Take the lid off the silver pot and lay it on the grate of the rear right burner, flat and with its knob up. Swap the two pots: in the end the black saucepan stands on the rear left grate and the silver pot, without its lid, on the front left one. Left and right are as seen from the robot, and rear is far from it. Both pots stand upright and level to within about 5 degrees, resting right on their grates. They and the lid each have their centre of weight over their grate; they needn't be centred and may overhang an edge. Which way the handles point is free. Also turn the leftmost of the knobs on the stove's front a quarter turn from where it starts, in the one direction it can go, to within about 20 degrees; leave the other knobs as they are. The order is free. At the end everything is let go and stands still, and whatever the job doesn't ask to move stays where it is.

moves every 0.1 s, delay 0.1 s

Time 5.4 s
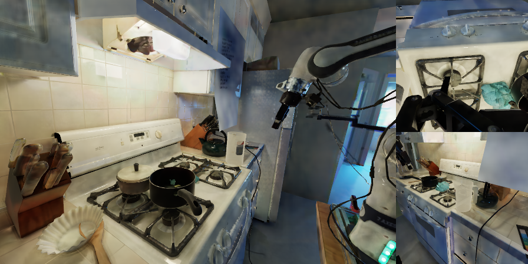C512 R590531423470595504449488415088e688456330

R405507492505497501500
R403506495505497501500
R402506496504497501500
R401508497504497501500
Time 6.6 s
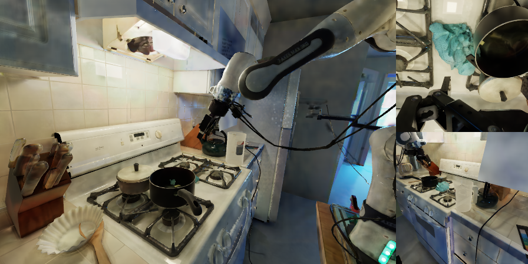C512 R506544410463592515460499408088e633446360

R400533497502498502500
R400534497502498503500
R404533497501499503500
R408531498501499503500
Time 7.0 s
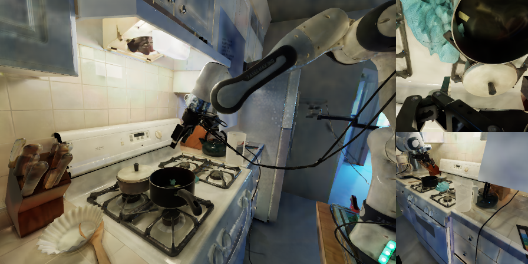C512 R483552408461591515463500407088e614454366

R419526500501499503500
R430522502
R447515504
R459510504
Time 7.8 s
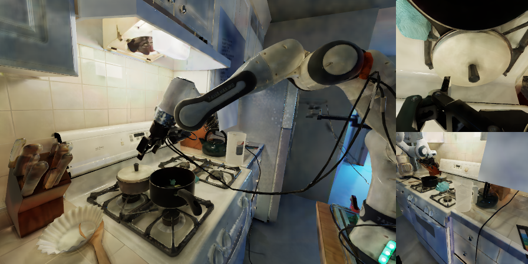C512 R452565405457589514466498406088e590475371

R498498504
R498499503
R498499502
R498500501
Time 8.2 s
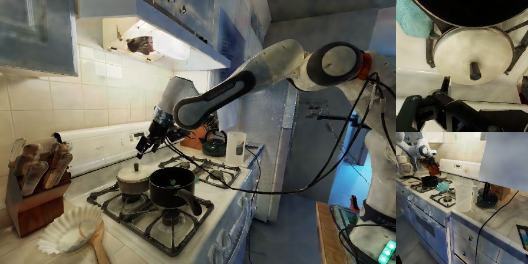C512 R451564406458589515465499406088e589476371

hold
hold
hold
hold
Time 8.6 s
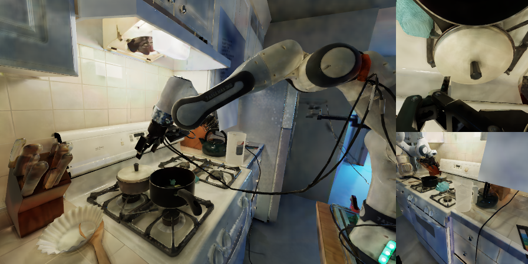C512 R451564406458589515464499407088e589477371

hold
hold
R494505503500499501487
R488511507500499501487
R480518511500499501476
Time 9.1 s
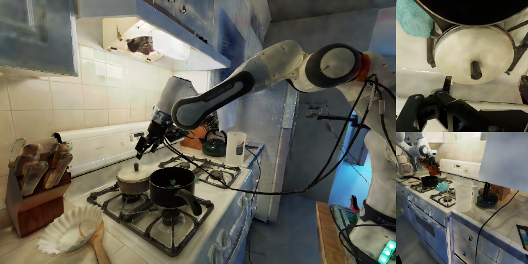C512 R450564406458589516464499407080e588478371

R474524514500499500486
R473526514500499500481
R473526513500499501491
R476525511501498501494
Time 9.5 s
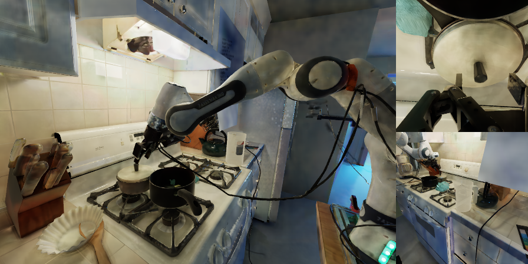C512 R446570408459590516463499407061e584484372

R480523509
R483519507
R486515505
R490509504501497500488
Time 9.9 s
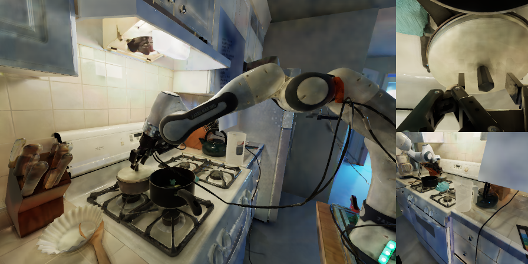C512 R441578411458589516463499407055e580493374

R493504503501497500488
R495500502501497500491
R497498502
R498499502
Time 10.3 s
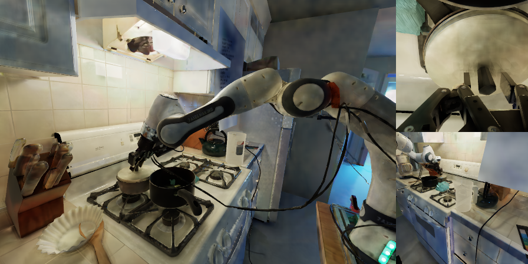C512 R439580411458589516463499407043e578497374

hold
hold
hold
hold
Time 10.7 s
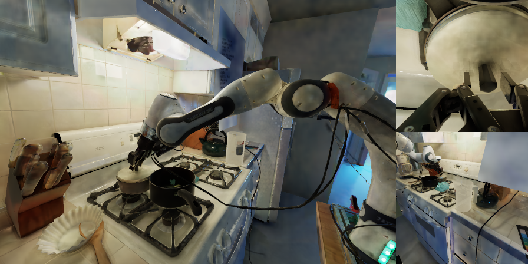C512 R438580412458589516465501406043e578498374

hold
R500499499499501501460
R500499499499501501460
R500499499499501501461
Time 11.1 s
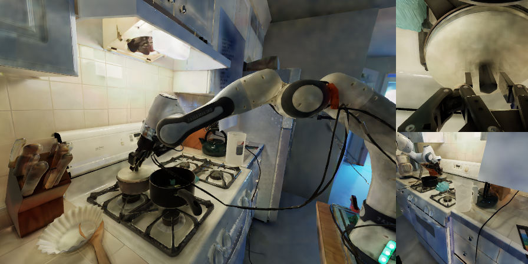C512 R438580412458589516465500406034e578498374

R500499500499500501471
R500499500500500500478
R500499500500500500478
R500499500500500500478
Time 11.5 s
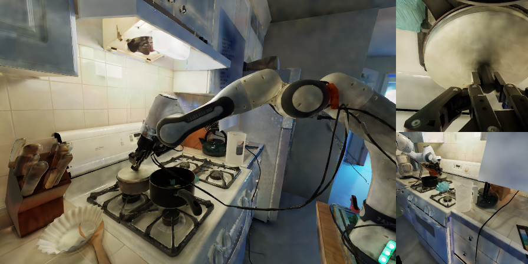C512 R438580412458589516465500406022e578498374

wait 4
R500491501
R499484501
R499475501
R500469501
R501470500
R502473500
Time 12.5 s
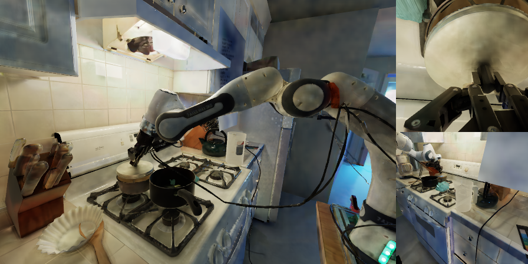C512 R437574413457589516464500407022e578497374

R503483498
R503491498
R503497497
R503499497
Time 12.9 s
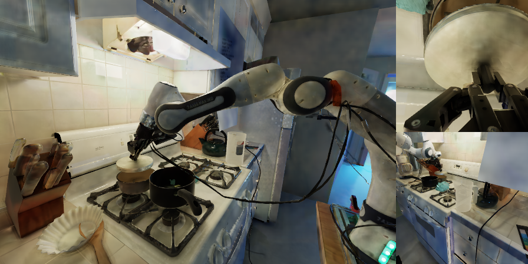C512 R436568413457589517464500407022e578496374

R503499497
R503499497
R502499497
R502498497
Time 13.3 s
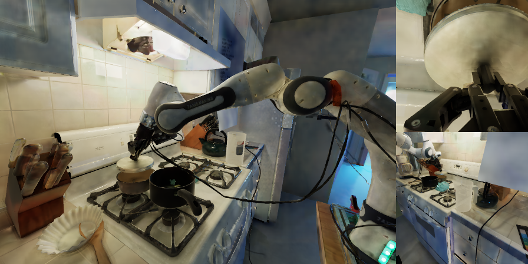C512 R437569413457589516464500407022e578496374

R501498498
R501498499
hold
hold
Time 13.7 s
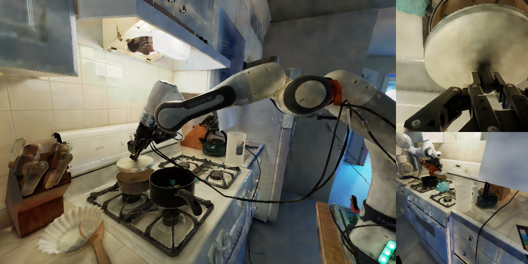C512 R437568412458589516465500406022e579495374

hold
hold
R508499512500501500490
R515497523500502500490
R527495543500504500490
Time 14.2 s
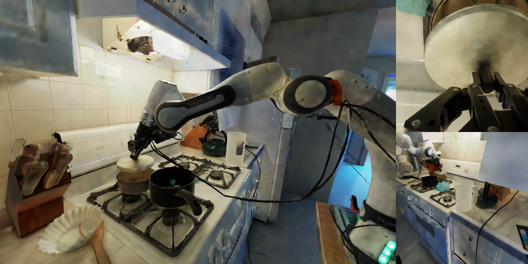C512 R437568413458589516465500406022e579495374

R537493558500506500490
R544497567500508501490
R547501570501508501490
R548508568501508501490
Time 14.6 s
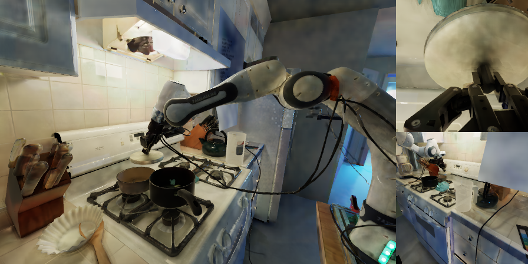C512 R446566431460590518458499409022e583491380

R547513566501508501490
R546516565501509501490
R545518565501509502490
R544518566501509502490
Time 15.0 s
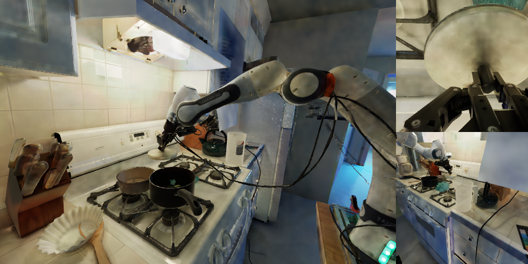C512 R458569450462590521452500413022e587488386

R543518566501509502490
R542517567502509502490
R540518568502509502490
R536522566502508502490
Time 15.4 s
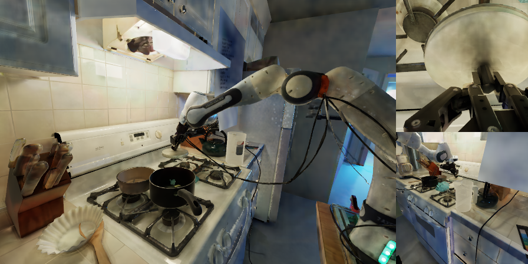C512 R474575473465590524442499418022e592488394

R533526565502508502490
R521533551503506502490
R510538539503504503490
R498537523503502503490
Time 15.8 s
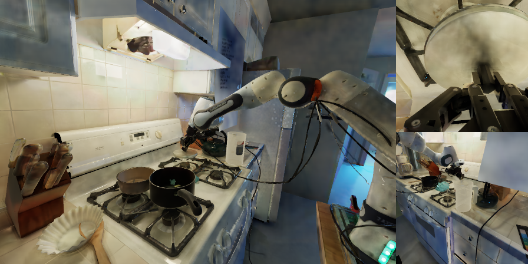C512 R487582490467591526436499423022e595491400

R492533514503501503490
R489525510503501503490
R490519510503501503490
R490511509504501503490
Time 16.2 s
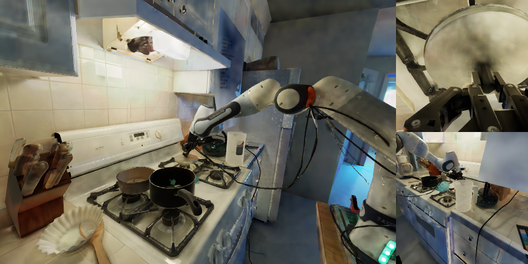C512 R488591493468591526435499424022e594497402

R491506509504500503490
R492504508503500502490
R492503507503500502490
R493503507503500502490
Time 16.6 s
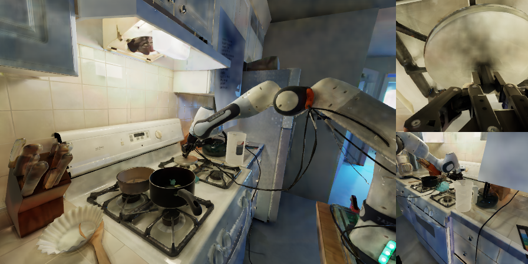C512 R488593493467591527435499424022e593498403

R493504507503500502490
R494504506503500502490
R495503505
R498502503
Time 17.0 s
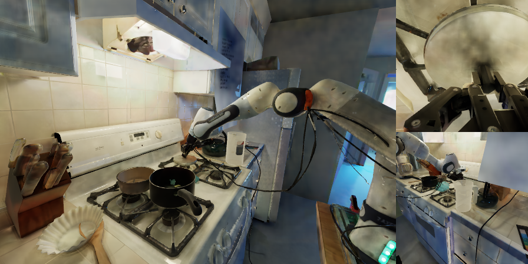C512 R486593494465589528435499424022e593500403

R500502501
hold
hold
R501501500
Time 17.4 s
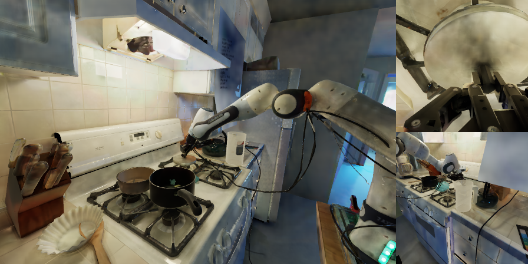C512 R486593495465589529435500424022e593501403

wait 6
R501501499499501500528
R501501499499501500528
R501501499499501499527
R501498499500500499519
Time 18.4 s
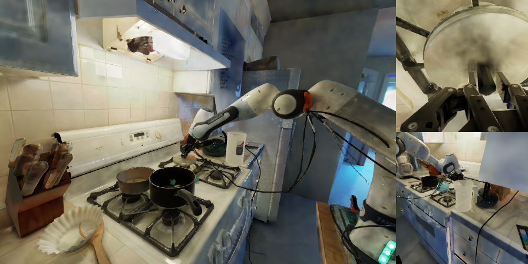C512 R486594495465589529435499424032e592501403

R504485496500500500509
R508474492
R513457483500500500538
R519445474499500499538
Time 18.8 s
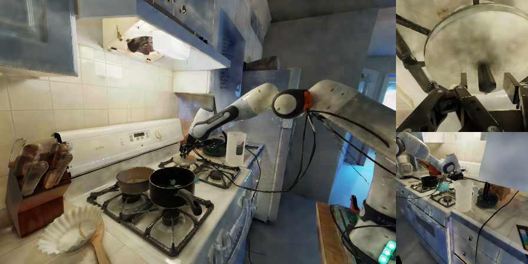C512 R486592495465589530435500424052e593499402

R509448453499500499534
R499456435499501498525
R486471420498501498515
R477483415499501497505
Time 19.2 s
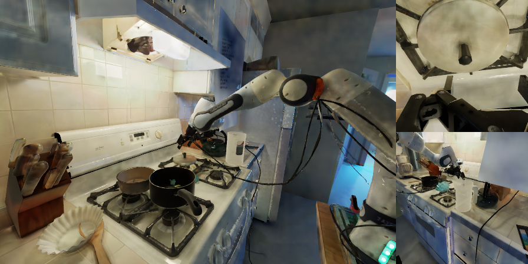C512 R484579489463588530435499424083e594489398

R474490417499500497500
R474493422
R474494426498497499500
R475495429496493499500
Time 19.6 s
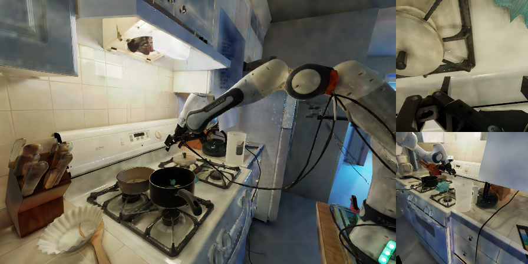C512 R471575463463588528436498423088e590483386

R477497435494488501500
R479499439491484502500
R483500448490482502500
R485501456490481502500
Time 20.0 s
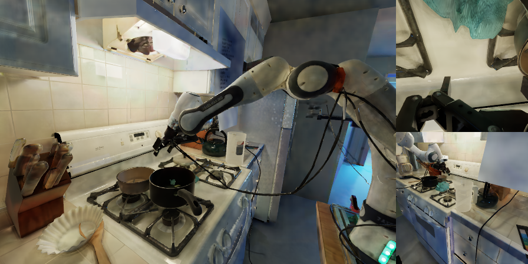C512 R460575441459589521444493418088e588483381

R490501469492484502500
R491501477494486502500
R494500486496491501500
R496499492497494501500
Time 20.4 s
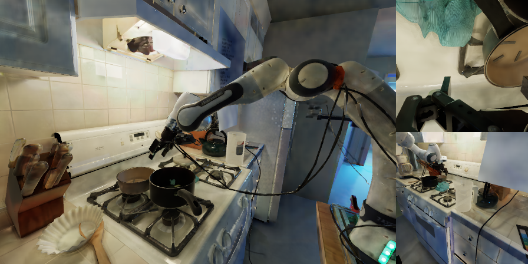C512 R456576430454589506458484411088e589483384

R498498495498496500500
R499497496499496500500
R499497497499496500500
R499497497499497500500
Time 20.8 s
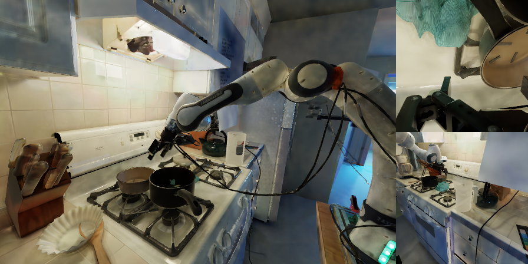C512 R455576429454588504460483410088e589484384

R500497498
hold
hold
hold
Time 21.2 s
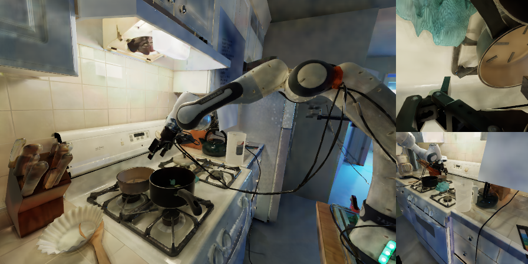C512 R455575428453588503461482409088e589484385

hold
hold
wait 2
R495510501500500500478
R490519501500500500478
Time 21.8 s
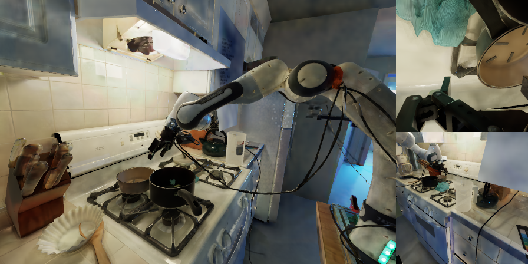C512 R455575428454589502462482409086e589485385

R485527502500500500467
R481532502500500500478
R479531502501500500486
R478529502
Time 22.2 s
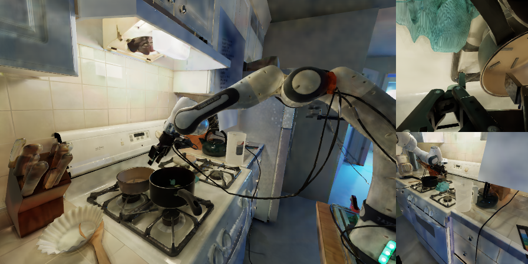C512 R453583428454589501462481410053e586490386

R479525502
R480523503
R483520504
R485518504
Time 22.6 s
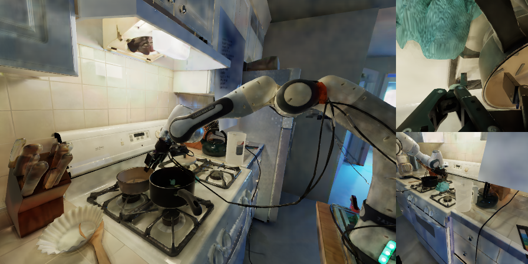C512 R448591428454589500462480410050e583498387

R488512504503500500488
R491506504503500500488
R494502503503500500492
R496500503503499499500
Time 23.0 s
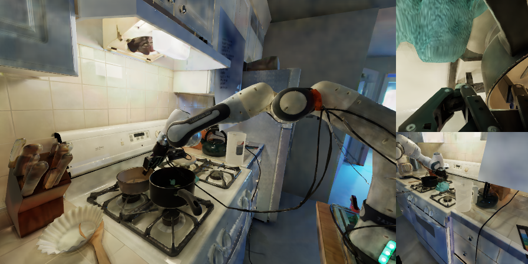C512 R446594428453588500462479410038e581504387

R497499502503499499500
R497500501503499499500
R498501501503500499500
hold
